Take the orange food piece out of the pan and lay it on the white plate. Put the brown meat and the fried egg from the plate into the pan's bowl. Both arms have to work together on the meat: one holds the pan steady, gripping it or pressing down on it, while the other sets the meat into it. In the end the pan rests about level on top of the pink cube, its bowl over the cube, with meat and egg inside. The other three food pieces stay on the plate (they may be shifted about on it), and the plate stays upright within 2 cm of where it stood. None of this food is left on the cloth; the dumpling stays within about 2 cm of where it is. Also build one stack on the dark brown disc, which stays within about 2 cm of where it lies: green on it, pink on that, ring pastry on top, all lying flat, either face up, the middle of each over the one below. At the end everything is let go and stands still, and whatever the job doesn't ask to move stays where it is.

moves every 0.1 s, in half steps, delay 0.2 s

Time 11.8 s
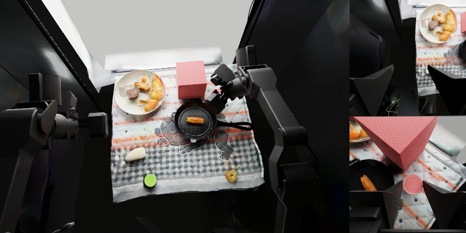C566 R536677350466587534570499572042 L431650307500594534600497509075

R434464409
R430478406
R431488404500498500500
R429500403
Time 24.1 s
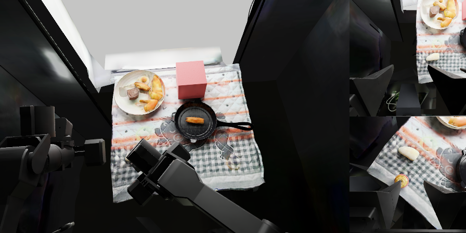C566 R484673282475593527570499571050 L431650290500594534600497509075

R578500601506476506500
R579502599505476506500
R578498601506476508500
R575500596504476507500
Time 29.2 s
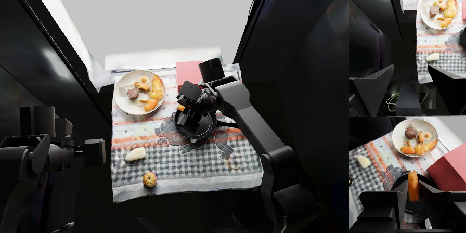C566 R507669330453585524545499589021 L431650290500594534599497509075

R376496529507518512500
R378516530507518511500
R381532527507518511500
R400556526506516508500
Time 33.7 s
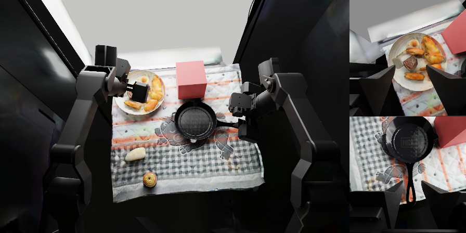C566 R549674323466594506517500599039 L456672354516587546596497472068

hold
R500514500500498500500
R499528498499496502500
R499540498501494502500
R499548498501494502500
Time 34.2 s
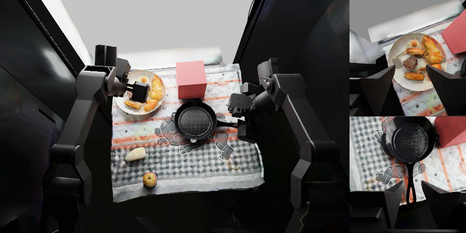C566 R549676323466594506516500599039 L456671354516587546596497472068

R499540498
R499530498499496502500
R501514498499498502461
R500504500500498500461
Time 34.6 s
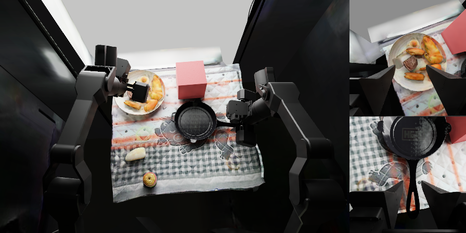C566 R548684322464593505513499599039 L456671354516587546596497472068

R500500500500500500476
R499498502500500500484
R502500501500500500484
R500500500500500500484
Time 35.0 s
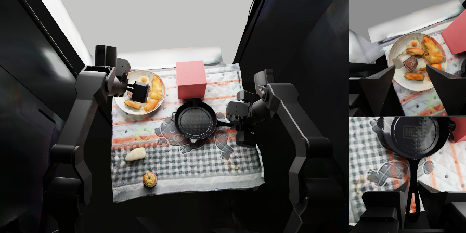C566 R549685322464593505512500599017 L456671354516587546596497472068

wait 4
L502514501500492500500
L506526502501484498500
L505548506501478498500
L503560509500474500500
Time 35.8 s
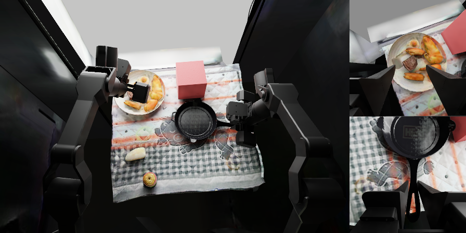C566 R549685322464593505512500599017 L457673354516587547597497474068

L505552510500484500500
L502540509500492500500
L500526506
L498522506
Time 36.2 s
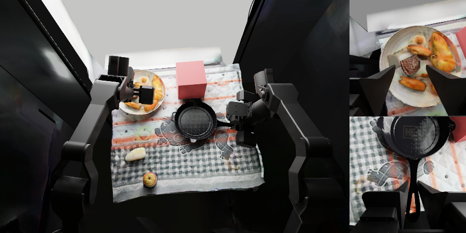C566 R549685322464593505512500599017 L458683355509587549599497488068

L501512504
L499504502
L500500500500500500495
L500502500500500500495
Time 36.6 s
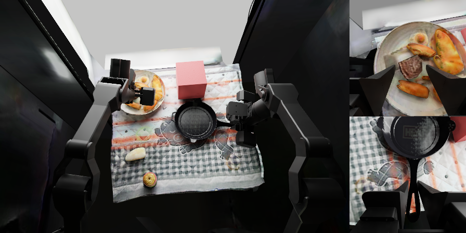C566 R549685322464593505512500599017 L458687356509587549599497488068

L500502500500500500492
L500500500500500500492
L500500500500500500495
L501502498499500502492
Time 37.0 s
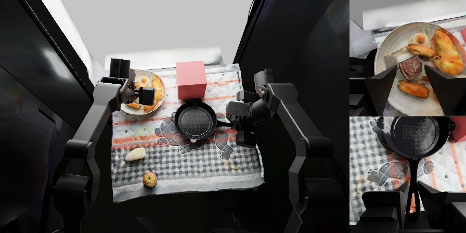C566 R549685322464593505512500599017 L458686356509587549599497488055

L498502499499500502492
L500500500500500500492
L500500500500500500492
L500502500500500500495
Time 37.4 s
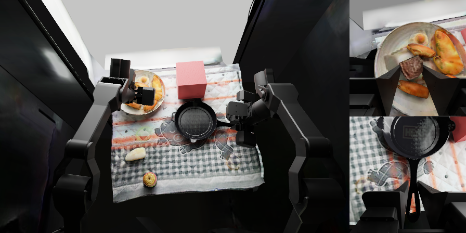C566 R549685322464593505512500599017 L458686356509587549599497488044

L498500499500500500492
L498502499500500500495
L500500500500500500495
L501484498498500499506
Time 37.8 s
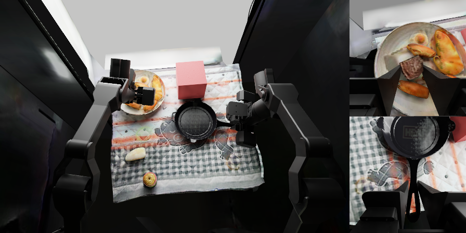C566 R549685322464593505512500599017 L458686356509587549599497488042

L501464498
L500456500
L498456499
L498474499
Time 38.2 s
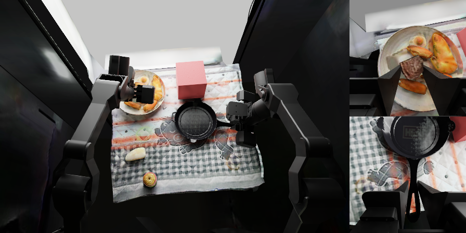C566 R549685322464593505512500599017 L458682356509587549599496488042

L501490498
hold
hold
hold
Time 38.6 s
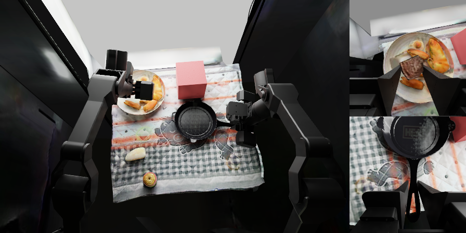C566 R549685322464593505512500599017 L458678356509587549599496488042

hold
L516494488499502502500
L534486477500504500500
L567476458500510500500
L584470444500512500500
L599478434500514500500
L604488431502516501500
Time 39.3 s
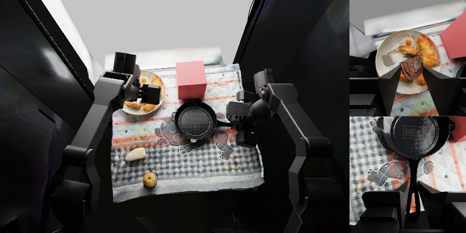C566 R549685322464593505512500599017 L467674350511587548599497483042

L605506429500516500500
L605514429500514500500
L604518431500514500500
L604520431500516500500
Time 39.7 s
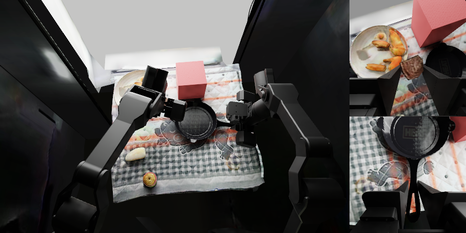C566 R549685322464593505512500599017 L488673336516587547596497473042

L598528440500514500500
L591540448500512500500
L561542472500508500500
L530542492
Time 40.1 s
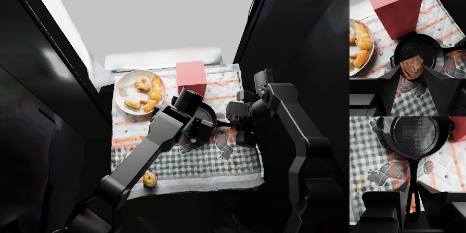C566 R549685322464593505512500599017 L508678323521587545593497463042

L509532505
L505526506
L501512502
L500504500
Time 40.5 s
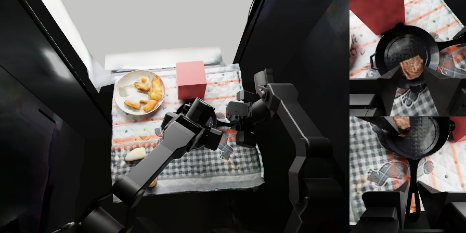C566 R549685322464593505512500599017 L514685321522587544592497461042

hold
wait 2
L500500500500500500515
L500500500500500500515
L500500500500500500509
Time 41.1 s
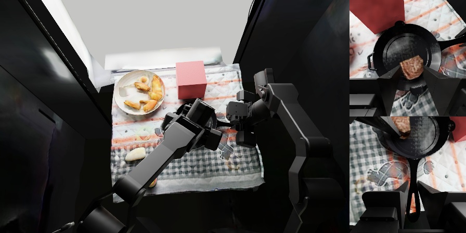C566 R549685322464593505512500599017 L514686322522587544592497461044

hold
hold
hold
hold
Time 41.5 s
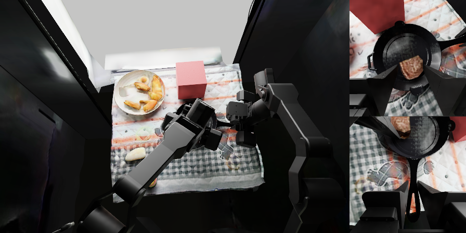C566 R549685322464593505512500599017 L514686322522587544592497461056

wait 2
L497482495
L494466492
L469440499505492497500
L446426507507484496500
L416428521512474495506
L403432531514468496506
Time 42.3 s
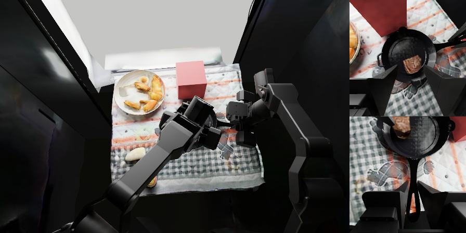C566 R549685322464593505512500599017 L511678321521586546593497463056

L399446545514466496500
L399452557516466496500
L410478577515466498500
L421496595515466498500
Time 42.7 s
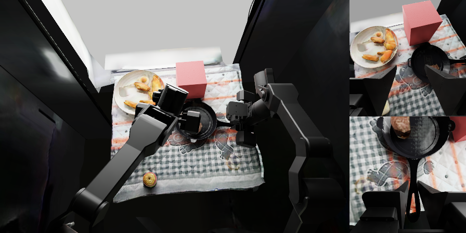C566 R549685322464593505512500599017 L492665328512581558599497484062

L436516606515470500500
L448526610515474500500
L451530606512474502500
L452528603510476501500
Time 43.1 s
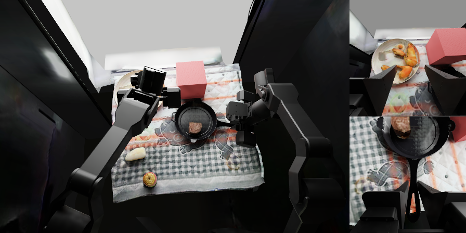C566 R549685322464593505512500599017 L476665347499574567600497506062

L464520579508482500500
L475514555508486500500
L490508526504492501500
L498502508
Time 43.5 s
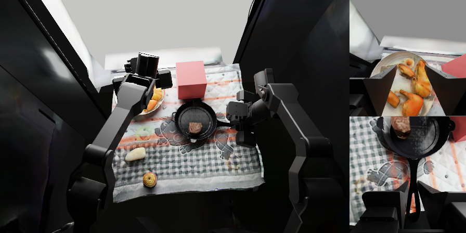C566 R549685322464593505512500599017 L468671365488569571598497520062

hold
hold
hold
hold
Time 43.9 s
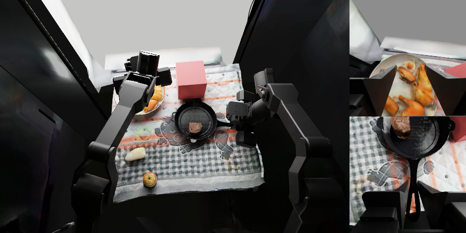C566 R549685322464593505512500599017 L467672367486568572597497522062

L497520510500502500460
L494542519500500500460
L492556525500500500473
L494558525500500500494
L496542520500500500508
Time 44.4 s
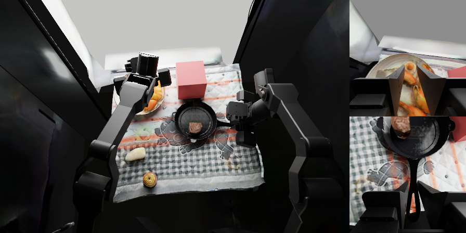C566 R549685322464593505512500599017 L466677369486568572597496522019

L498526514
L500510506
L501504502
L489500501
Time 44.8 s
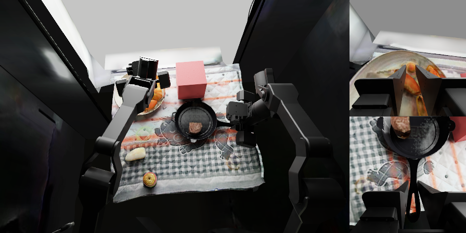C566 R549685322464593505512500599017 L466685372486568572597496523020

L479502500
L471502498
L471502498
L471502498
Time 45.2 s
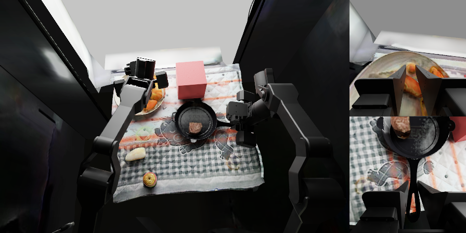C566 R549685322464593505512500599017 L463685372486568572597496523020

L475502499
L486502498
L496502499
L500484492
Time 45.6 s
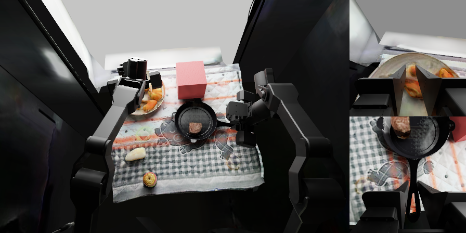C566 R549685322464593505512500599017 L458685372486568572597496523020

L505470485498500499500
L507458483496500501540
L507458483494498500540
L505476489496498501528
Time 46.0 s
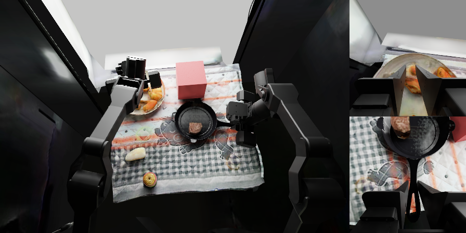C566 R549685322464593505512500599017 L458681370486569571597497522027

L501492496498500499506
hold
hold
hold
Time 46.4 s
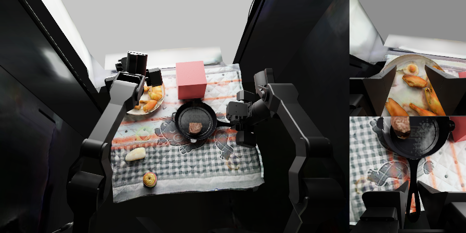C566 R549685322464593505512500599017 L459676368486571569597497523063

hold
hold
L502518501494500498500
L501538502490502497500
L501542504492502498500
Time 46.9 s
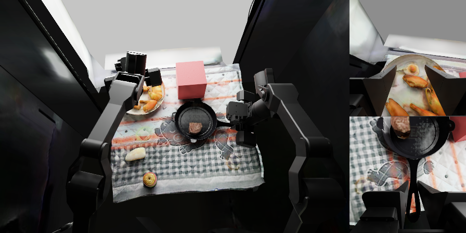C566 R549685322464593505512500599017 L459677369486571569597497523062

L497540510
L499528510
L499520510
L501510504
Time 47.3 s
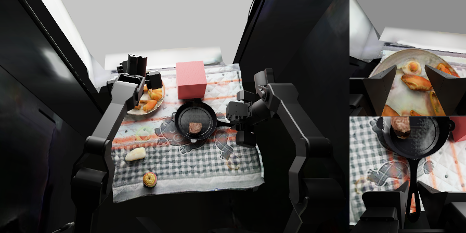C566 R549685322464593505512500599017 L459685369487574566597497522062

hold
L498504499498500499495
L500506500498500499495
L500504500500500500495
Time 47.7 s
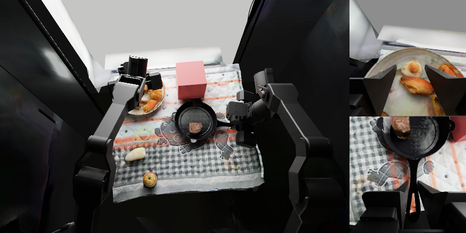C566 R549685322464593505512500599017 L459687370487574566597497522060

L500502500500500500495
L500502500500500500495
L500500500500500500495
L501504498498500499495
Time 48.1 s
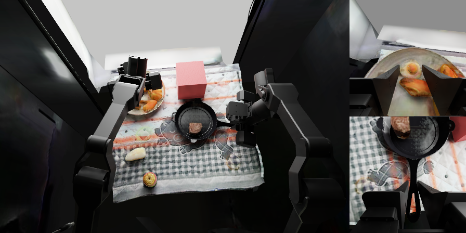C566 R549685322464593505512500599017 L459687370487574566597497523049

L501504498498500499495
L500488492500500500495
L504470487500500500495
L503464482498500499495
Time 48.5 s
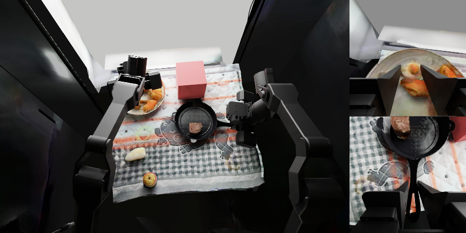C566 R549685322464593505512500599017 L458686370487574566597497523041

L503460482500500500495
L503476490500500500495
L501494496500500500495
L500502500500500500495
